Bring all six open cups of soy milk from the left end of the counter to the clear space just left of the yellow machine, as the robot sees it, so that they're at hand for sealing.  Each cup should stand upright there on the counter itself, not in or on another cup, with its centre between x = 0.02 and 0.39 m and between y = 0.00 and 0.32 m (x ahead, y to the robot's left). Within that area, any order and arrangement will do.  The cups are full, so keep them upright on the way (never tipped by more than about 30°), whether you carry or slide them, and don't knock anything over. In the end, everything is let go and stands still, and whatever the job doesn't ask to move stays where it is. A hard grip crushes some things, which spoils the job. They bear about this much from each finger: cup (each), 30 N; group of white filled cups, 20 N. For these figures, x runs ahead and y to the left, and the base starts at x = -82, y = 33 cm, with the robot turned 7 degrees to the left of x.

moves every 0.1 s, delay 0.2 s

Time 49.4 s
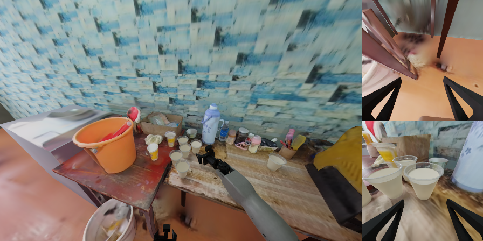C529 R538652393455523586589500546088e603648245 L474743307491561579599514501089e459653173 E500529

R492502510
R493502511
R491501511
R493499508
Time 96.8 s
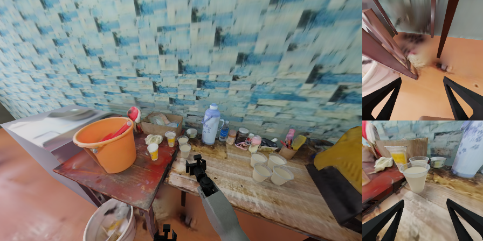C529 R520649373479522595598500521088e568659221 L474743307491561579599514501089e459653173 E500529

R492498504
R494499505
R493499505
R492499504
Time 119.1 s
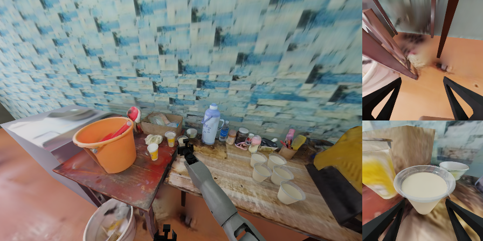C529 R506654415481522596598499520084e559646263 L474743307491561579599514501089e459653173 E500529

R496496508e504492511
R494496507e504492511
R496495505500500500495
R501498503500501500495
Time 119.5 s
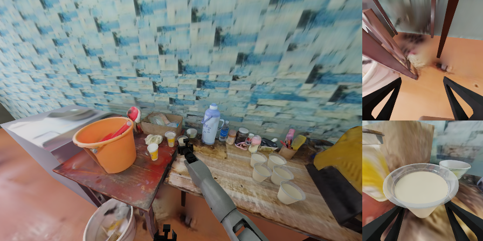C529 R505655417480523595598500520080e559644265 L474743307491561579599514501089e459653173 E500529

R501499501500500500494
R500500500500500500494
R499500499500500500494
R500500499499500500494
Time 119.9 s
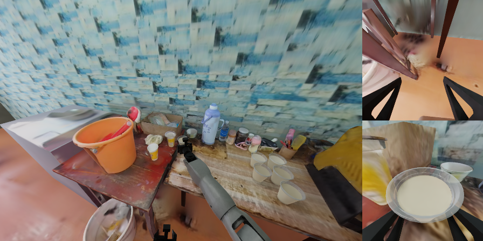C529 R504654419480522596598500520072e559643267 L474743307491561579599514501089e459653173 E500529

hold
hold
hold
R500499500500500500507
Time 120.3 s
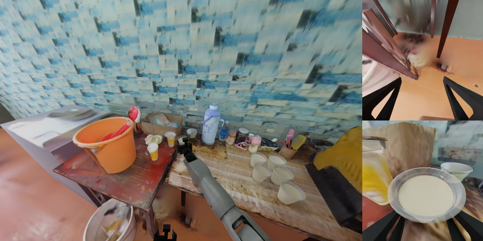C529 R504654419480522596598500520069e560643267 L474743307491561579599514501089e459653173 E500529

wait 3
R501490499
R502482499
R509480492
R515478486
R521481482
R523486481
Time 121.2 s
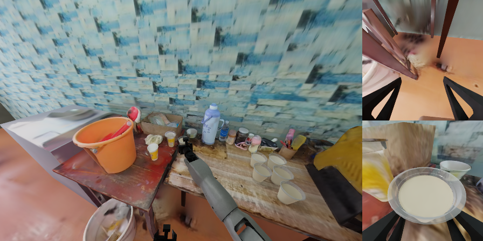C529 R506652416480526595598500520069e562644265 L474743307491561579599514501089e459653173 E500529

R525491477
R525493474502501500500
R526493473
R518493482
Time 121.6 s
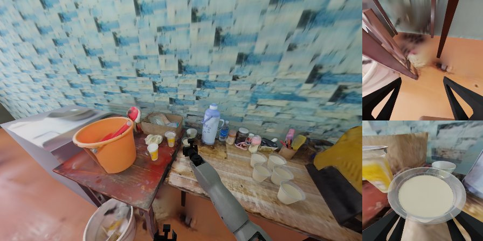C529 R515650407481525595598500520069e570649257 L474743307491561579599514501089e459653173 E500529

R518492482502501501500
R522490479
R523488473503501501500
R518493481
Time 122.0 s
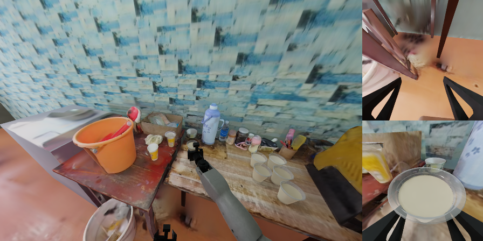C529 R524650398482526595598500518069e577653248 L474743307491561579599514501089e459653173 E500529

R520494482
R522491478502502500500
R524487473503502501500
R518493481
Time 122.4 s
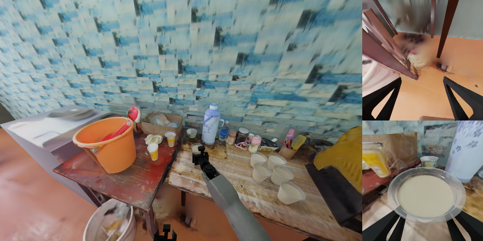C529 R532650390483525595599500517069e583655239 L474743307491561579599514501089e459653173 E500529

R519495481
R522492478502501500500
R525488474502502500500
R518492481
